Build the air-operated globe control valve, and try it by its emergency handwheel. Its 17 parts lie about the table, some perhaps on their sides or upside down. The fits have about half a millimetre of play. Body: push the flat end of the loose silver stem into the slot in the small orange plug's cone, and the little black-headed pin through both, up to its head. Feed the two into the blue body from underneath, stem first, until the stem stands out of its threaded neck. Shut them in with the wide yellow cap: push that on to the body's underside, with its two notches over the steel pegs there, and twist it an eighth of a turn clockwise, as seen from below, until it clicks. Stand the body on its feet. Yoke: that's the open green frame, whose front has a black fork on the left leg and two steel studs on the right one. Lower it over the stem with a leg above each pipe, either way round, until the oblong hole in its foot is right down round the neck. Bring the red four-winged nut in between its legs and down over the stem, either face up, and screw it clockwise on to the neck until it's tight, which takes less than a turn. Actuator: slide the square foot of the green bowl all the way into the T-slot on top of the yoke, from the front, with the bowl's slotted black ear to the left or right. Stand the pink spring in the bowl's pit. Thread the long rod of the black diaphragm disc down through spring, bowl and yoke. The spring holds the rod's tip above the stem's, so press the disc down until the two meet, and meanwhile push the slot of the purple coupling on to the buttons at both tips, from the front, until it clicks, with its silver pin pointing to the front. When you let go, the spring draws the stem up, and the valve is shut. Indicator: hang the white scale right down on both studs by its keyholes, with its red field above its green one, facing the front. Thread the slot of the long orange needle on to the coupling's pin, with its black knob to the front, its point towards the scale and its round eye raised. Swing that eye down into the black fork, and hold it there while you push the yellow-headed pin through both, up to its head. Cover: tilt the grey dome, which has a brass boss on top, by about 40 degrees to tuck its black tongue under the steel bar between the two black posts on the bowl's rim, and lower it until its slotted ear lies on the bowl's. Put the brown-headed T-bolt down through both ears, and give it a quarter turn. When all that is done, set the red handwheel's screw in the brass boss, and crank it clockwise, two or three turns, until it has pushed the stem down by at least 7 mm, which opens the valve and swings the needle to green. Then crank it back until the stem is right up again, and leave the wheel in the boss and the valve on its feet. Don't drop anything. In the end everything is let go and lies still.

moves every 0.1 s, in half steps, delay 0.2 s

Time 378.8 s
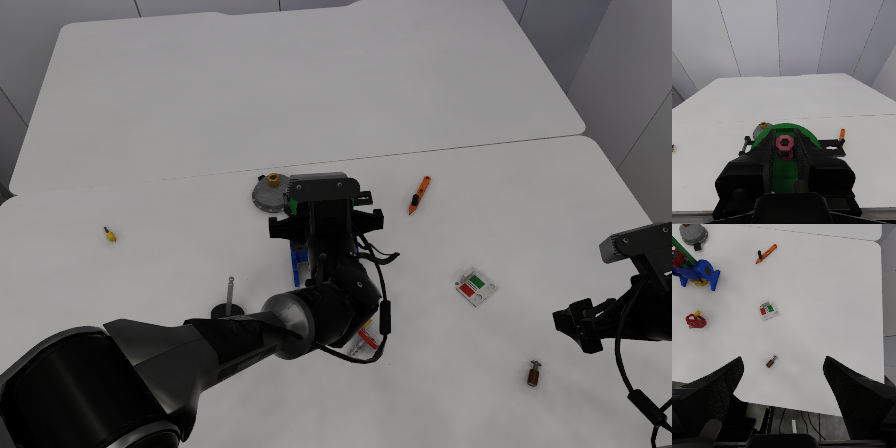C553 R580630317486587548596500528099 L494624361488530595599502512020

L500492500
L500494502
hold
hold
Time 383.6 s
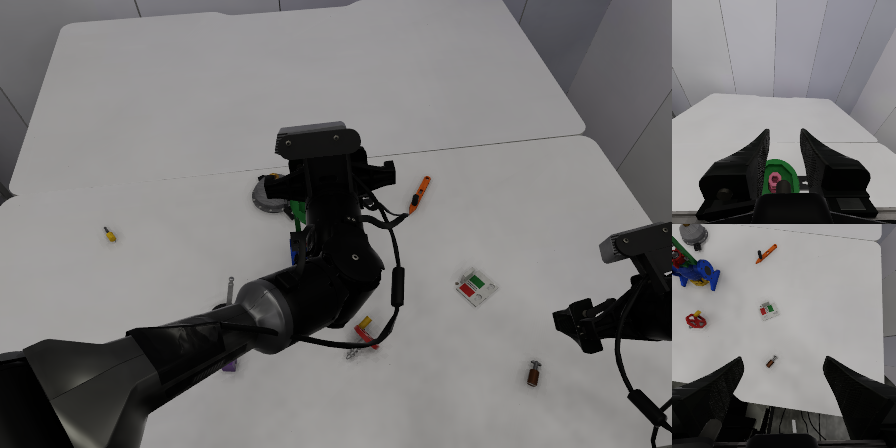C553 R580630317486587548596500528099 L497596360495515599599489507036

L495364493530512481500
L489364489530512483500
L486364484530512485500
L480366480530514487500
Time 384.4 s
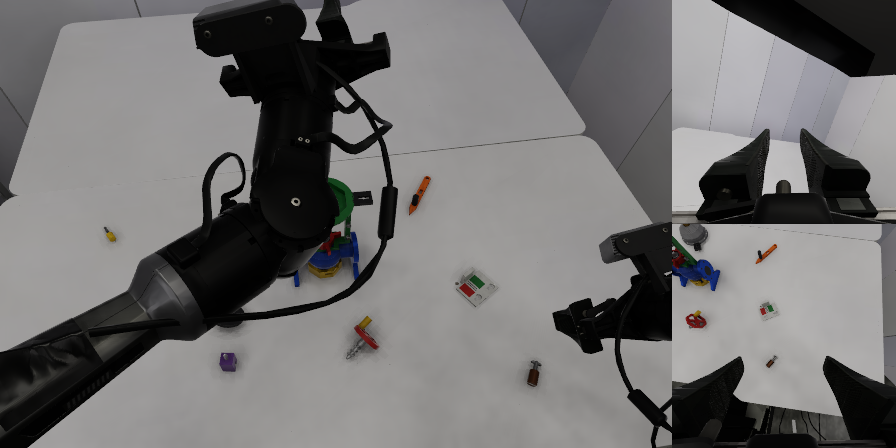C553 R580630317486587548596500528099 L492548355507478597595471487036

L478490500505524533500
L486550515490522537500
L494588521480520538500
L496584520479514530500
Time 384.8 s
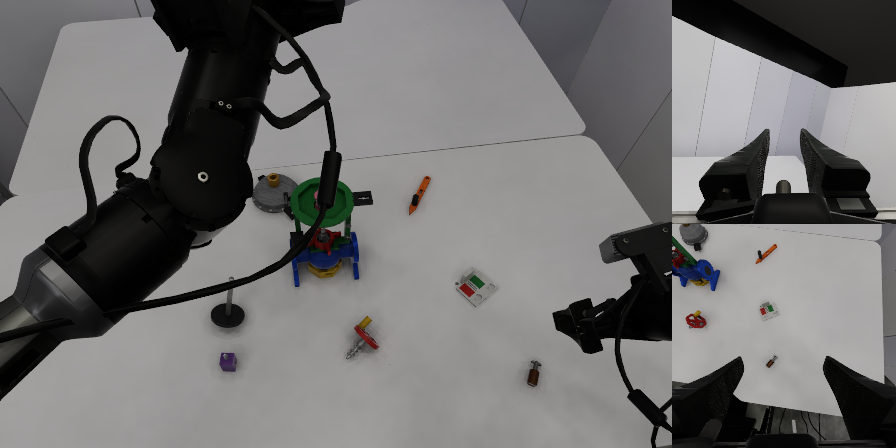C553 R580630317486587548596500528099 L486538353519471594595481475036

L490586517477510526500
L484588516475506524500
L480592516474504521500
L478598514472504521500
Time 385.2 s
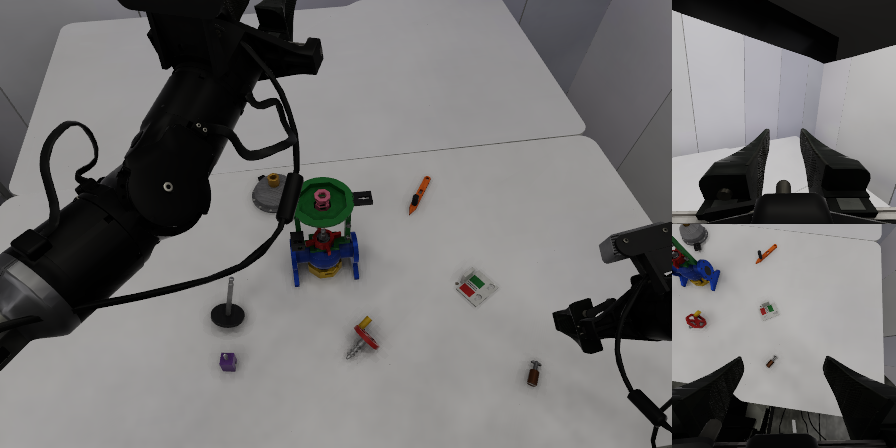C553 R580630317486587548596500528099 L484552356530486595595495469036

L475600509472502521500
L471600507472502521500
L479572506480502516500
L478572502478502514500
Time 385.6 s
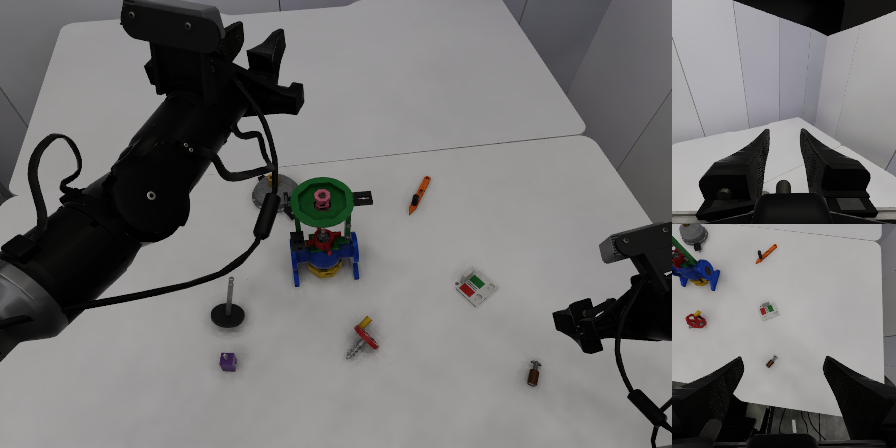C553 R580630317486587548596500528099 L481564358531501595595500469036

L474580499476502516500
L470596499470500517500
L478574498477500512500
L477574494477502512500
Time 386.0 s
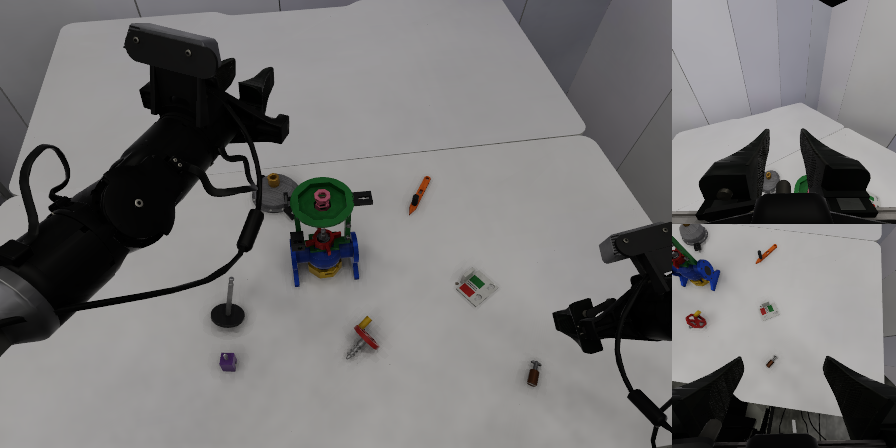C553 R580630317486587548596500528099 L476577358531516594594505468036

L473582491473502511500
L467596489469502513500
L477572490477500508500
L479574486475500509500
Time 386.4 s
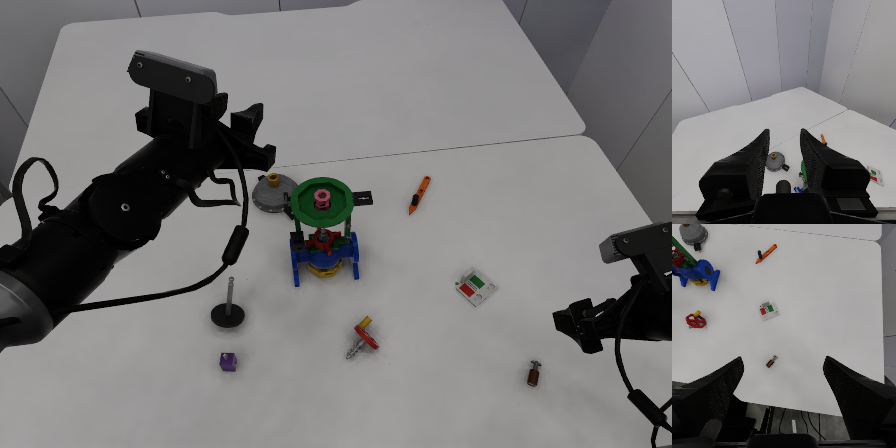C553 R580630317486587548596500528099 L473586357531527591594507466036

L476582481473502509500
L470596477467502511500
L476574481473502507500
L476574477473500505500
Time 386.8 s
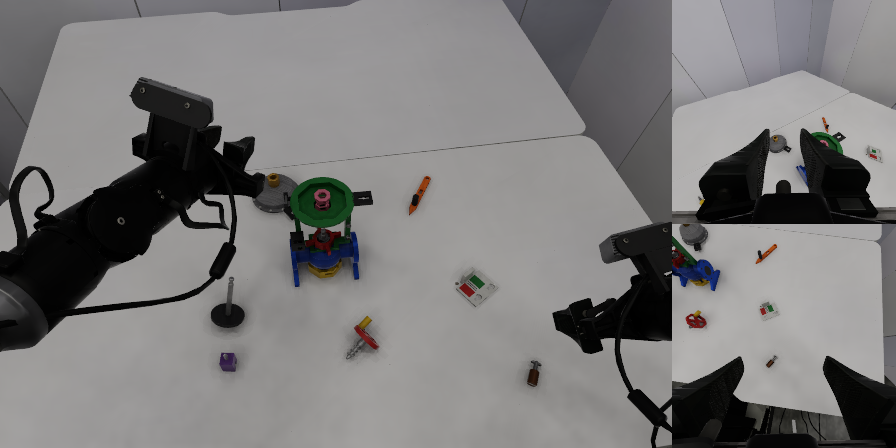C553 R580630317486587548596500528099 L469596355530539587593508464036

L475584473469502507500
L471598469465502508500
L470602463463504508500
L470604459461504510500
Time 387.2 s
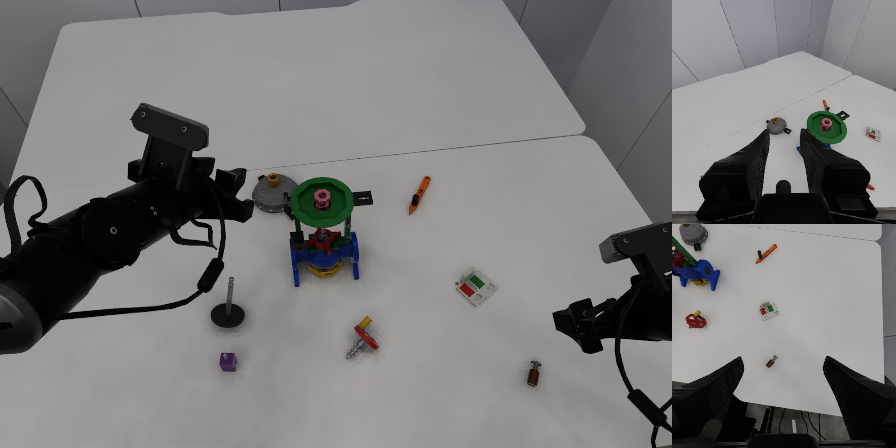C553 R580630317486587548596500528099 L465608351529552580592506462036

L472602459461504510500
L474600457461504508500
L475602455459502508500
L479592456461502506500
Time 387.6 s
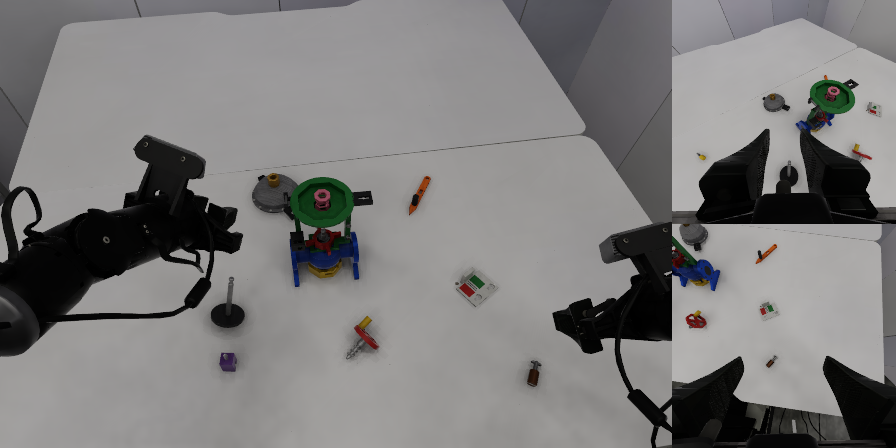C553 R580630317486587548596500528099 L461619346528565570591504459036

L480594456459502508500
L482600456455502509500
L486584462461500508500
L491582469463500510500
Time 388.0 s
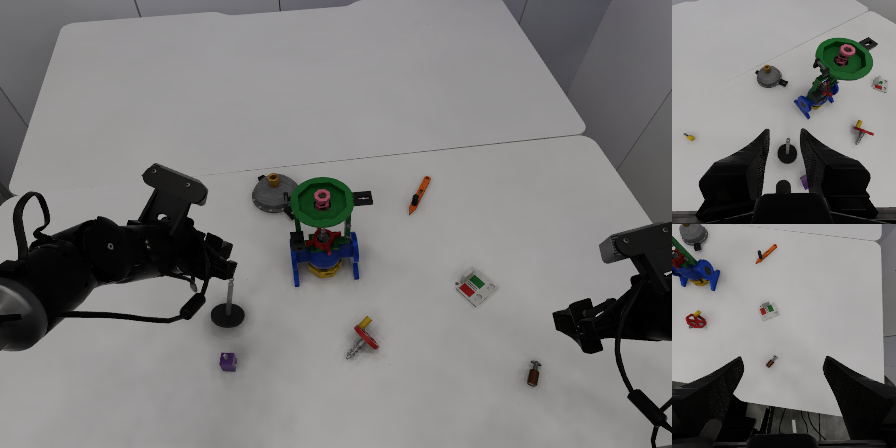C553 R580630317486587548596500528099 L459631341527578557590500457036

L496574479467500513500
L500572484467500513500
L499550486475502507500
L501544488479500508500
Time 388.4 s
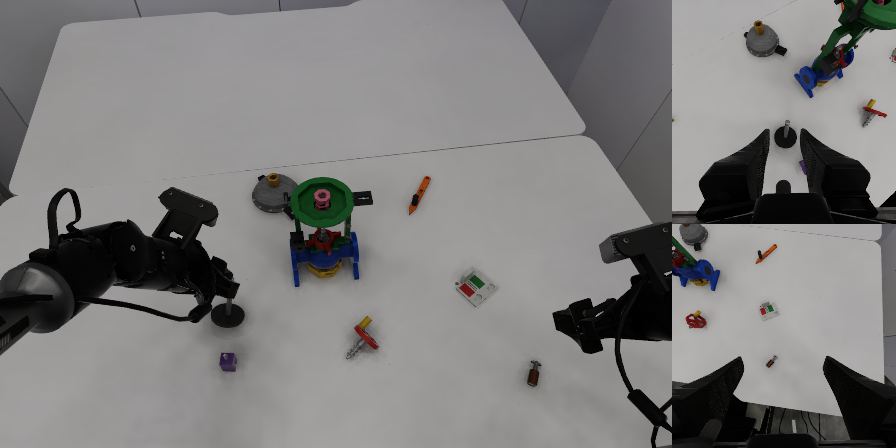C553 R580630317486587548596500528099 L457643337522588541590498457036

L501540490483500508500
L501540490483500510500
L499538490483500510500
L499534492485500508500
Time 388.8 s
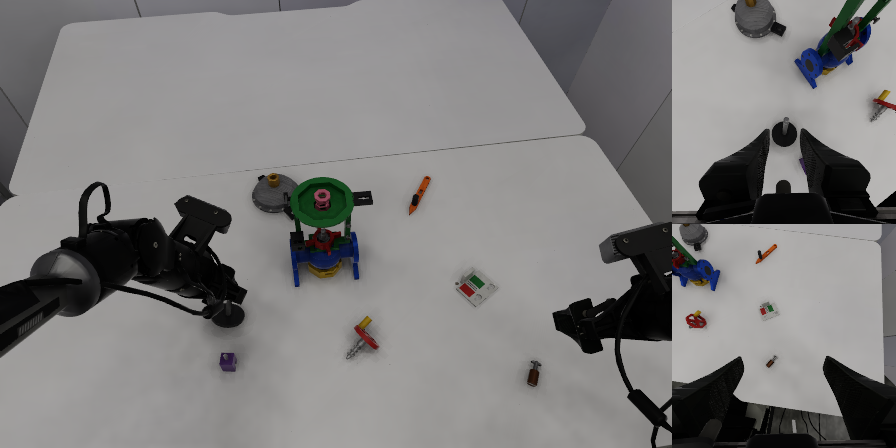C553 R580630317486587548596500528099 L458649336518592533590498456036

L499532492487498507500
L499530490487498507500
L499530490487498507500
L497526490487500507500
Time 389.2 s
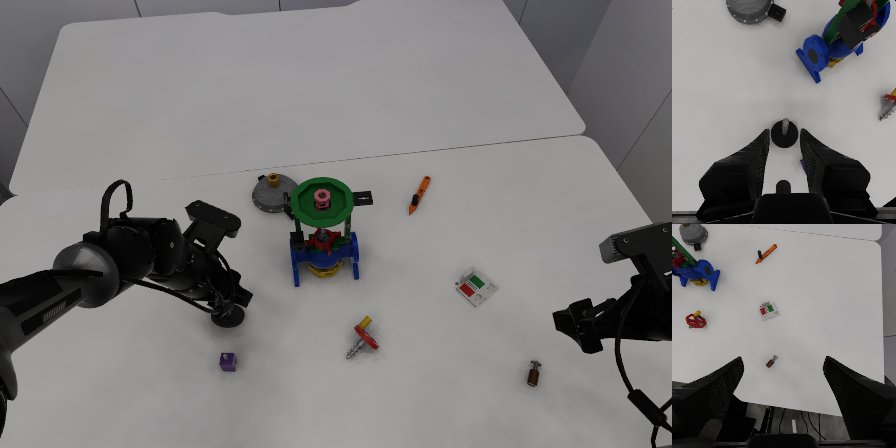C553 R580630317486587548596500528099 L459653336515595529590499456036

L497520490489500505500
L495514489492500503500
L495512489492498503500
L495512491494498501500
